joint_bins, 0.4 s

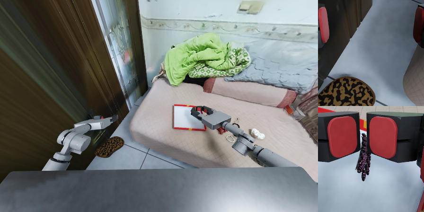R joints 114 -65 45 59 -2 4 -140, 799 -341 81, 85 37 -37, 39 -92 -2, 2. L joints -85 -89 109 -113 18 61 -26, 713 421 63, 76 1 -66, 3 -100 2, 106. Torso joints 262. Base. Camera 132 1 805, 69 -1 -72, -2 -100 0

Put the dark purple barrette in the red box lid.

149 97 107 97 128 131 124 0 128 128 128 128 128 128 128 255 128 128 128 129
